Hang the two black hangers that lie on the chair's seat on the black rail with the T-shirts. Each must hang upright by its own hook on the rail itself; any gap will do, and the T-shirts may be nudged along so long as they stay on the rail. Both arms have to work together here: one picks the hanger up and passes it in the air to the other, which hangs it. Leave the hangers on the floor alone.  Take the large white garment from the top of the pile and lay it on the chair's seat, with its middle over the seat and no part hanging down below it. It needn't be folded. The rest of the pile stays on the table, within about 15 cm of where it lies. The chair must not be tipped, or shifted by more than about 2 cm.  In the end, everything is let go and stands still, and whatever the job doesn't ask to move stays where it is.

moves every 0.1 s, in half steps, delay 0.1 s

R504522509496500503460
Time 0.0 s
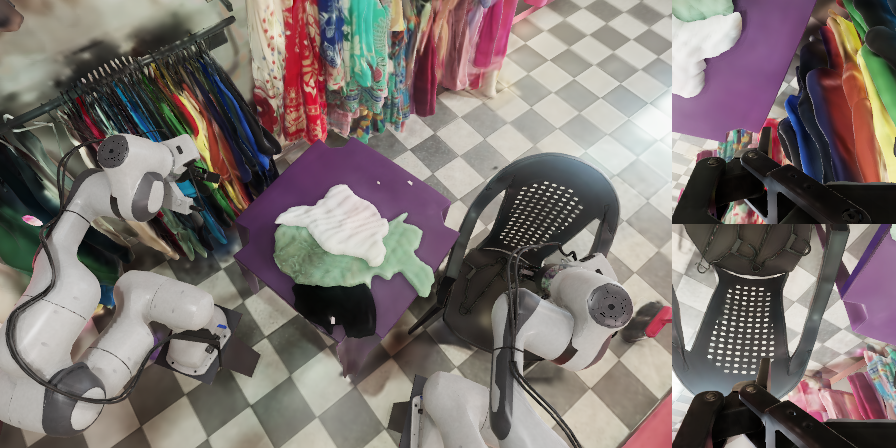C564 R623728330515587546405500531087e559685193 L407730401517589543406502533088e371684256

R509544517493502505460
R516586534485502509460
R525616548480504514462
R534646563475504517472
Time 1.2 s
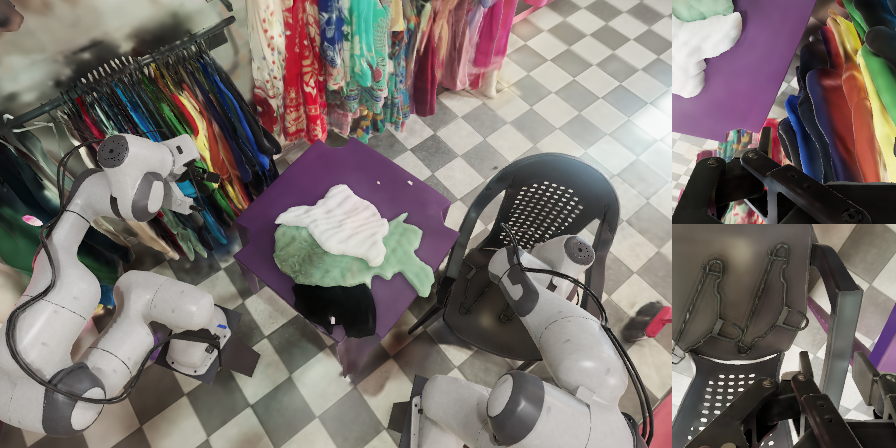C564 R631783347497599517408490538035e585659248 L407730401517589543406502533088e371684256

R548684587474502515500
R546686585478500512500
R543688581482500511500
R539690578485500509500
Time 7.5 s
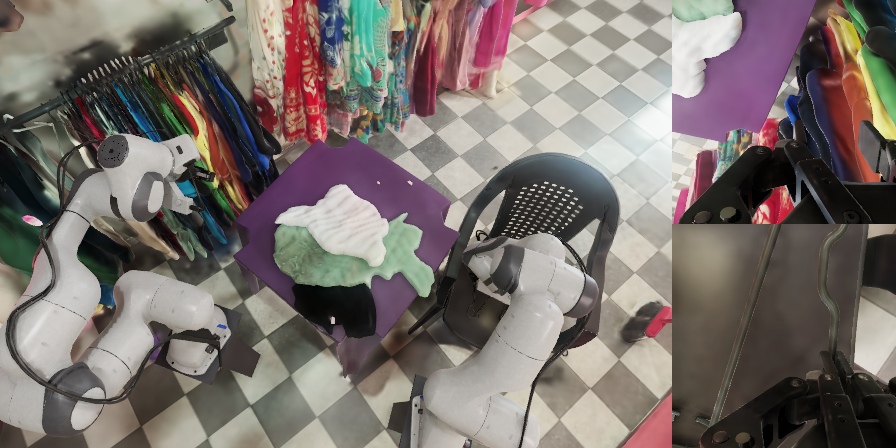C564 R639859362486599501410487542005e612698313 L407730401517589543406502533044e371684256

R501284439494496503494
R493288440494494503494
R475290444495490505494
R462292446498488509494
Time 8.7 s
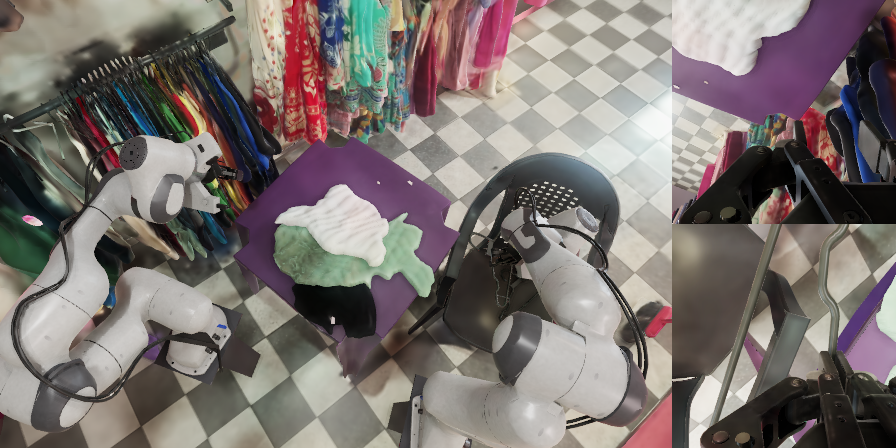C564 R620785356469595503405469499005e590660266 L432728400533585541407521530044e367681261

R328396483522432531494 L688482470476490456500
R330402483522432531494 L687476466472490456500
R331402486522430531494 L687472457466490458500
R333400488522430533494 L686470451462490460500
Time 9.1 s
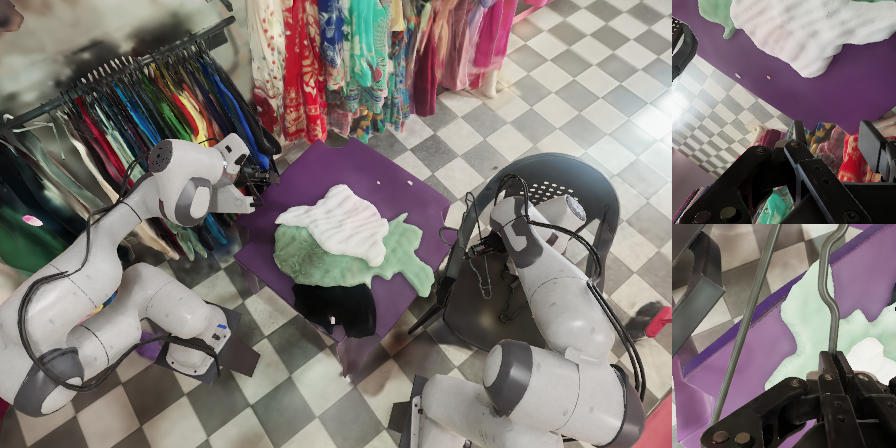C564 R596771356455590500417459462005e585658257 L458727394550580534413544523044e364675270

R336398494522430533494 L685470444458490461500
R340396495522430533494 L683468436455492464500
R343398496522430531494 L680468426449494467500
R343398496522430531494 L677466421446494469500
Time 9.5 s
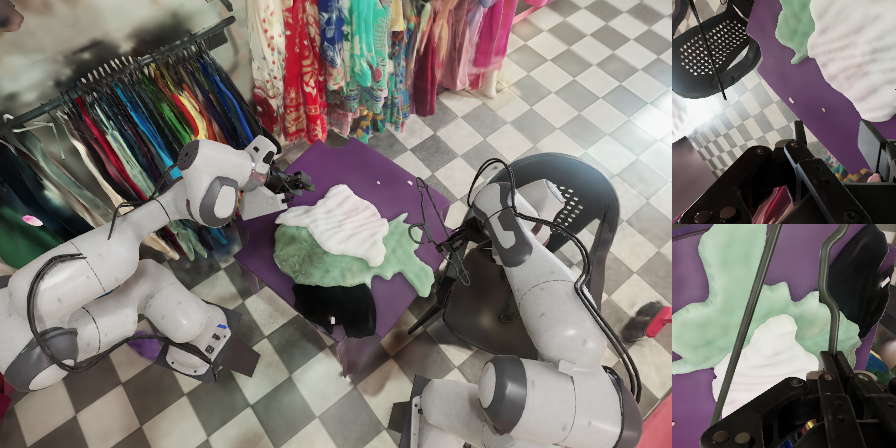C564 R571758357444582493444455431005e583658254 L484724384564575519423563509044e365669282

R355404496520436529494 L663466423444496474500
R367412498517440527494 L649468426447496477500
R396430499512452522494 L621472441456498482500
R420446498508462519494 L597476452465498486500
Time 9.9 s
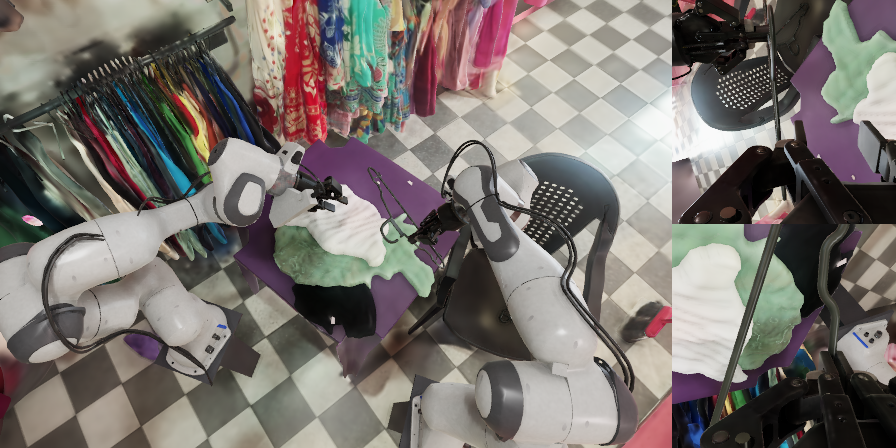C564 R549745358438576483475460412005e581658255 L505721371573568501432573490044e370663293

R453466497502476512494 L564480472476498492500
R477478494498486509494 L538482487485498495500
R490484492495492505494 L523482494491498496500
R494484491495494505494 L515482495495498497500
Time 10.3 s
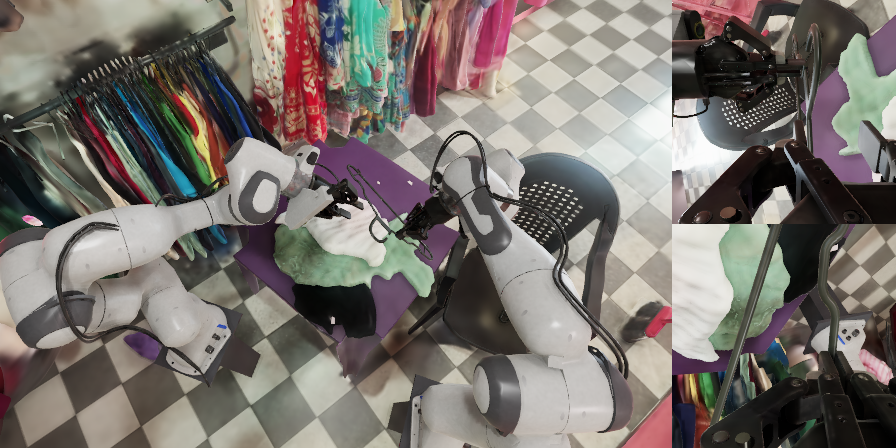C564 R542741359436574479488463408005e581658258 L514720367575566494435573482044e374661298

R494484489495496505494 L511484494
R496484489494498503494 L511484494
R497486492 L509488494
R499490494 L507492495
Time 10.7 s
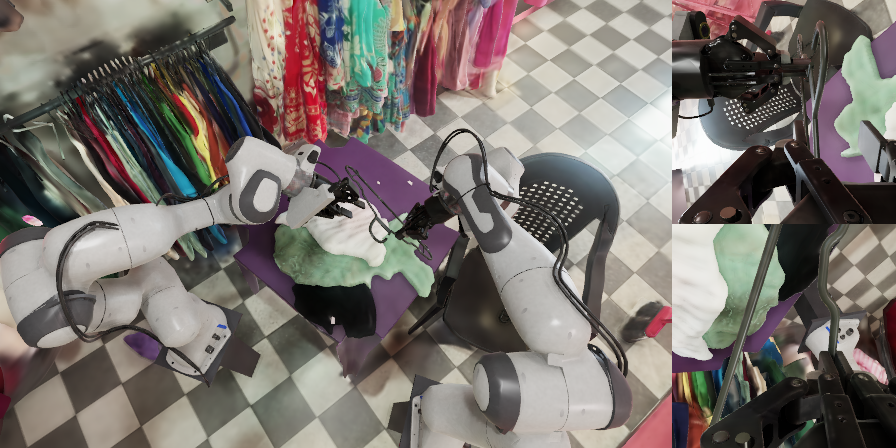C564 R542740358436573477490462408005e581658258 L515719367576565494435574480044e375661298

R497496496 L506498497
L502500498
hold
hold
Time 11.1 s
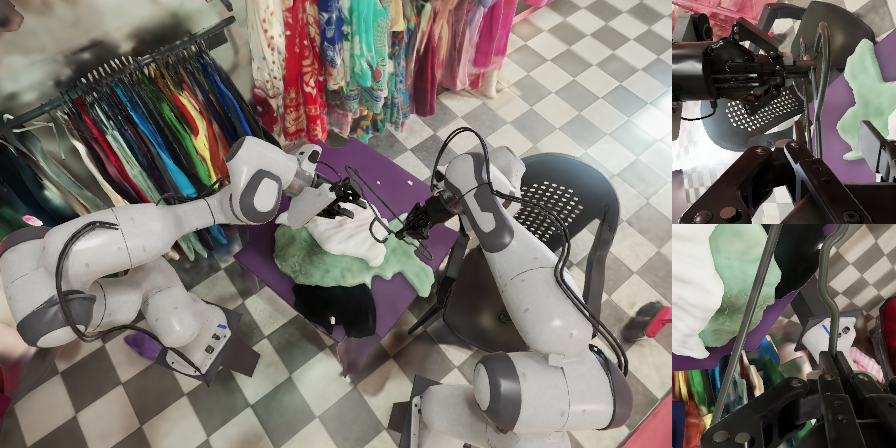C564 R542739357436573476491461408005e581658258 L515718366576565494436574480044e375661299

hold
hold
hold
hold
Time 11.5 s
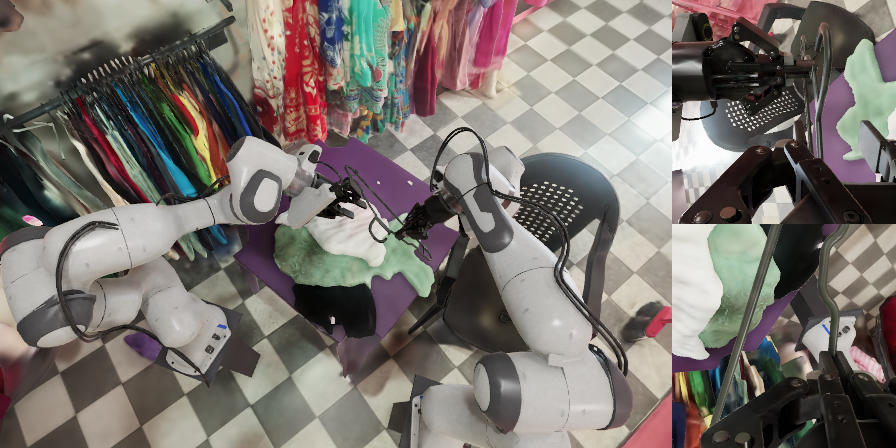C564 R541739357436573476490461409005e581658258 L515718366576565494436574480044e375661299

L516514499498500498500
L534526496
L556546496
L575558498502500498500
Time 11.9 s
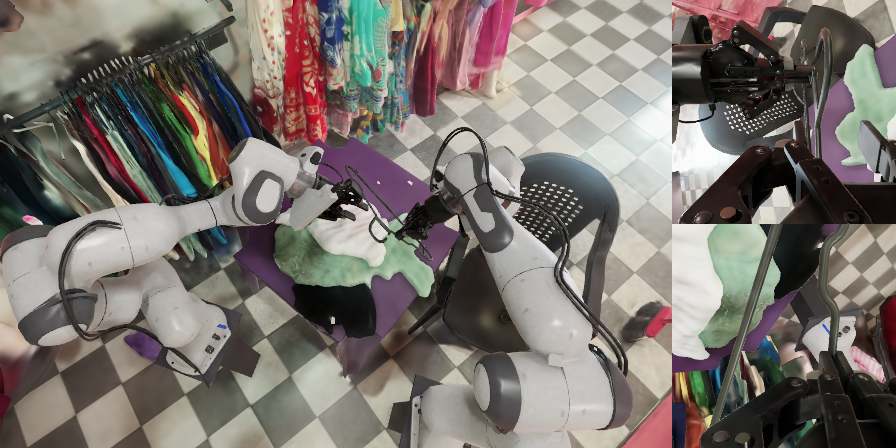C564 R541739357436573476490461409005e581658258 L517720365576564492436573477044e376660300

L576558502
L568552506504500499500
L547534512
L527514515506500499500
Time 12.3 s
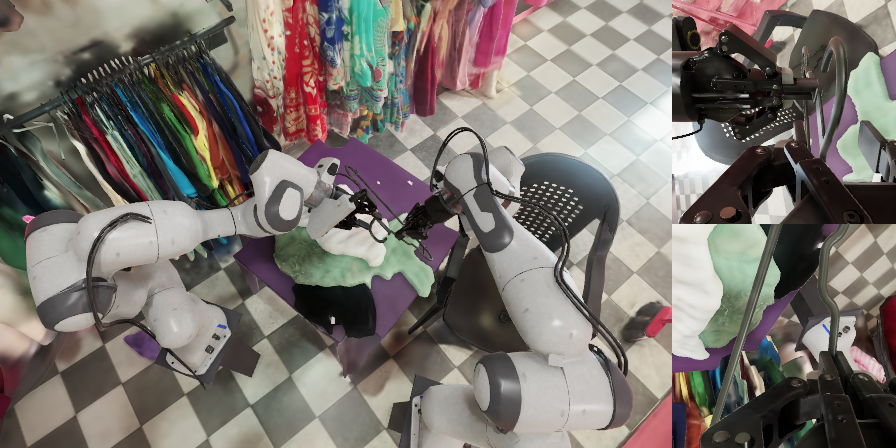C564 R541739357436573476490461409005e581658258 L527728363576564491436573476044e384658306

L513502514508500497500
L505496513508500497500
L500496510508500497500
L498498511508500497500
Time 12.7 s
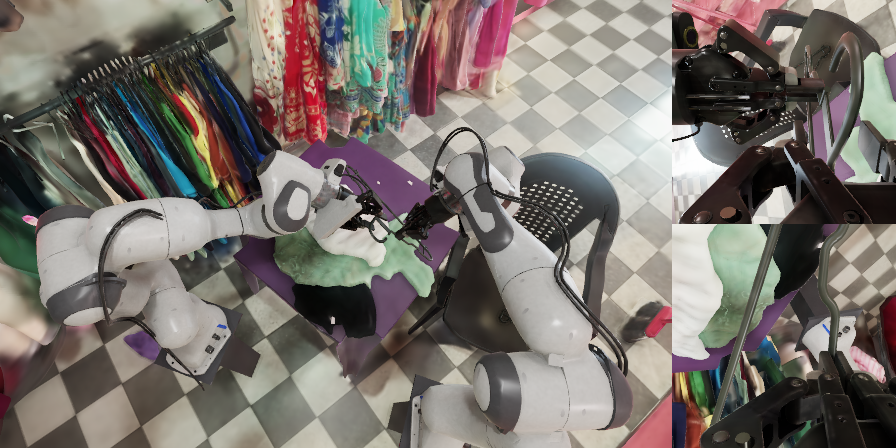C564 R541739357436573476490461409005e581658258 L530729364576564491436573476044e387658308

L497500507506500499500
L499502504
L496502503
L496504501
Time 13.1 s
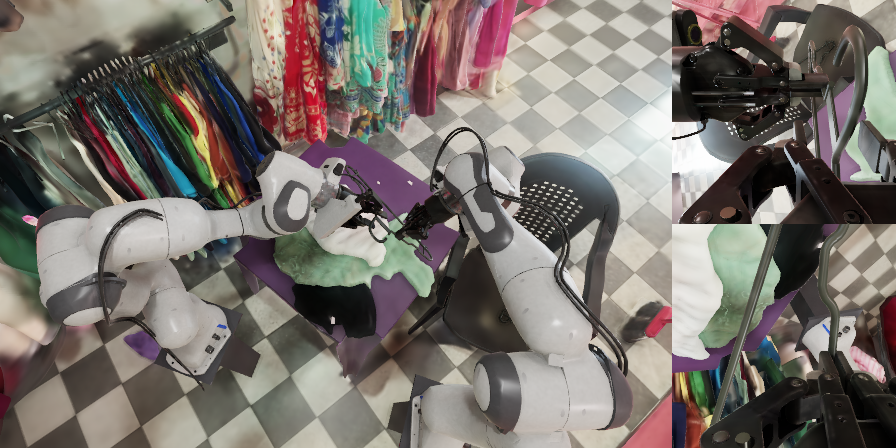C564 R541739357436573476490461409005e581658258 L530729365577563493437574477044e387658308

L496504501
L496504501
L496504501
L496504501
L496504501
L498502500
L498502500500500500460
L498500500500500500460
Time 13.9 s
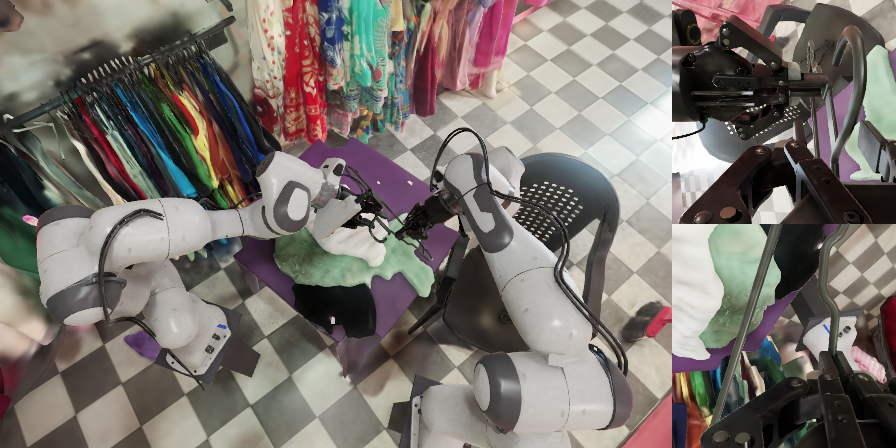C564 R542739357436573476490461409005e581658258 L530729365577563493437574478043e387658308

L498500500500500500460
L498500500500500500467
L498500500500500500476
L500500498500500500485
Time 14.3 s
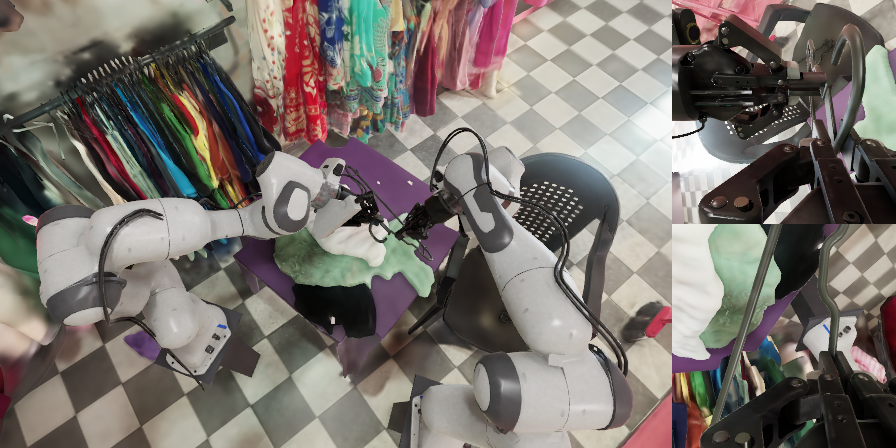C564 R542739358436573476489461409005e581658258 L529730365577564493437574477011e387658308

L502494498500500500493
L502494498500500500493
L502494498500500500493
L502494498
L502494498
L502494498
L502494498
L502494500
L502496500
L502496500
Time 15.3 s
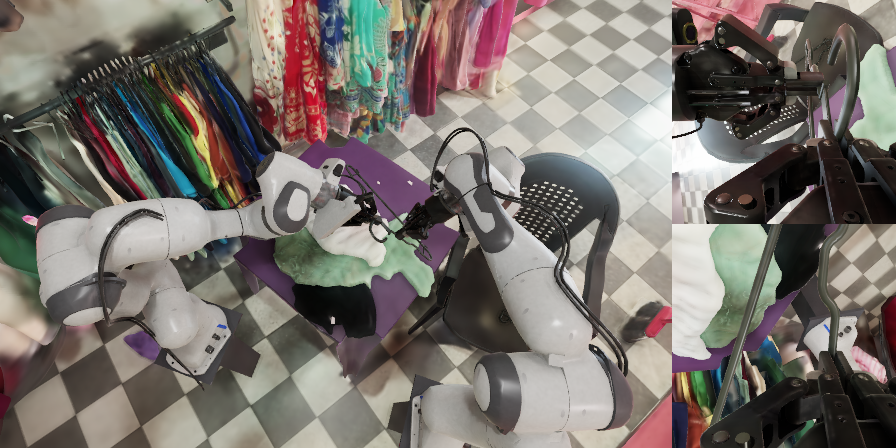C564 R542739358436573476489461409005e581658258 L529730365577564493436574478007e387658308

hold
hold
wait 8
R500500498500498500530
R500500498500498500530
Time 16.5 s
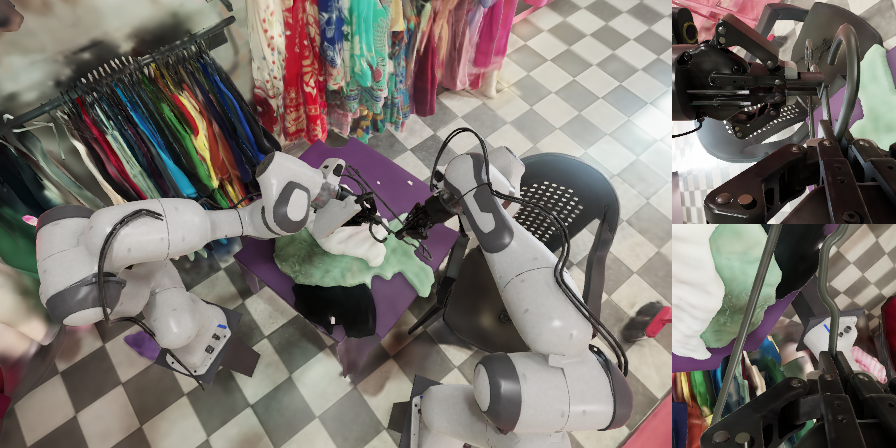C564 R542739358436573476489461409006e581658258 L529730365577564493436574477007e387658308

R500500500500498500529
R504498501500500502519 L496508499
R507496505500500502509 L493516497
R507496505 L491516498
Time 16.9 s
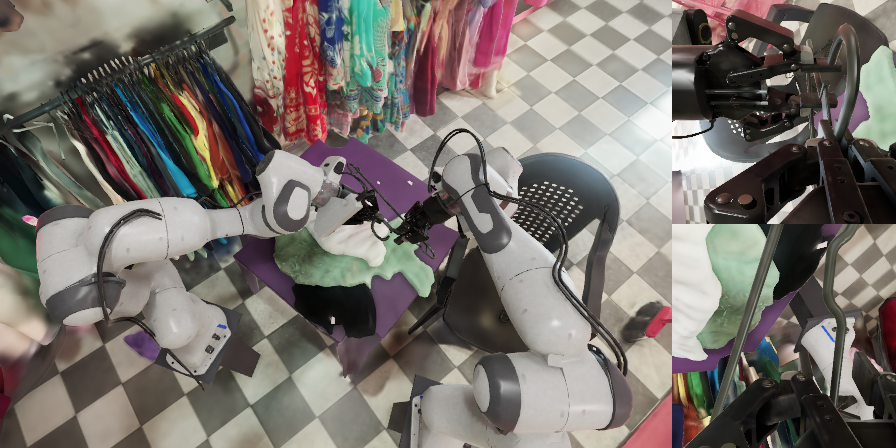C564 R541740357436573476490461408035e581658258 L530727365577563493437574477007e387658308

R507496505 L492516499
R505496503 L494514499
R503496504 L494510501
R500496502 L496506503
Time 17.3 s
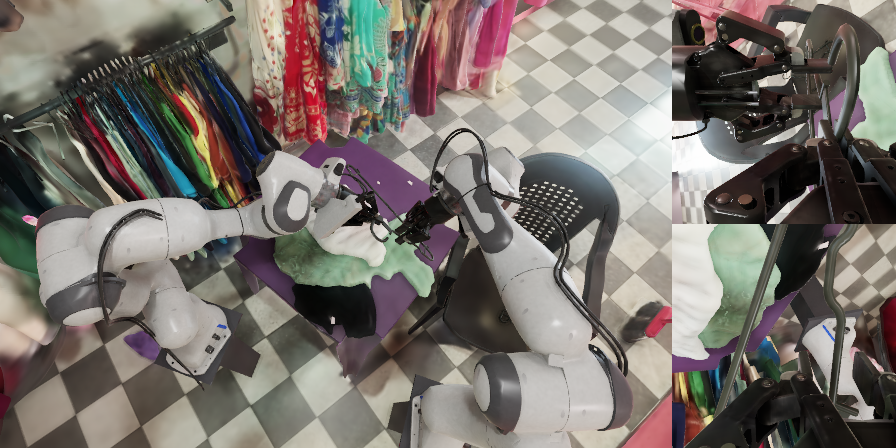C564 R542739357436573476490461408035e581658258 L530729364577564493437574477007e387658308

R500496502
R498496502
R514480510
R529464515
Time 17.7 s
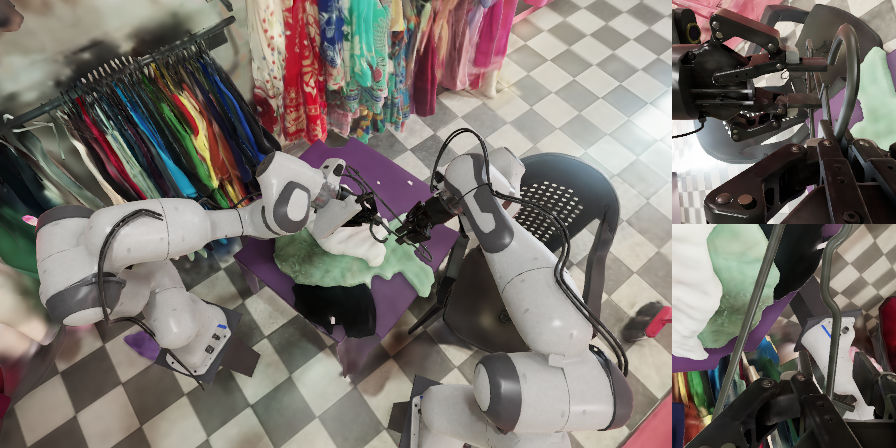C564 R542739357435572476491461408035e582658258 L529729364577564492436574477007e387658308

R553438525
R575420533
R598416537497504494500 L484492515498490498493
R613420540496506491500 L471484528493480497493
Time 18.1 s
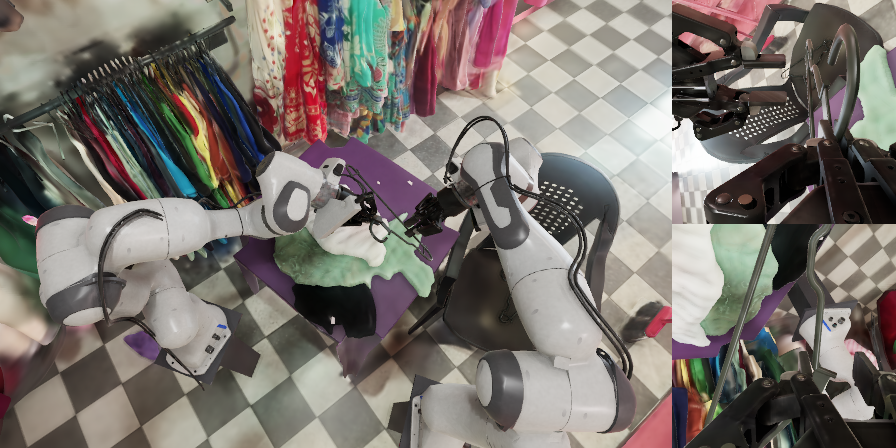C564 R548729359433571477491462408035e583658259 L529729365577564493436574477007e387658307

R632464535491518483500 L440470552489460496493
R645504528484532479500 L415456567483444495493
R647558516479544473500 L390444577479432494493
R643594504475552472500 L374438580479424494493
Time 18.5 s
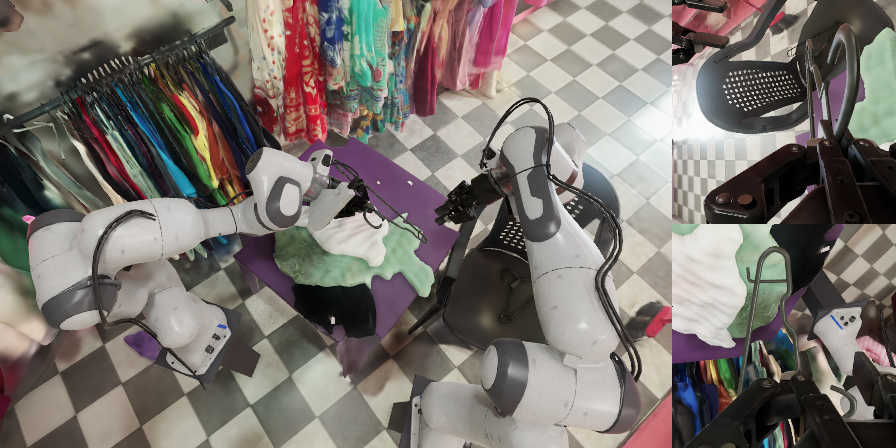C564 R568722363435574482480460410035e585659261 L522726375578563503443573462007e384659304

R638618501476556470500 L362436580478420492493
R633630494478560469500 L356438577478418492493
R632632490478560467500 L349444573478418490493
R632630486478562467500 L344446569477416488493
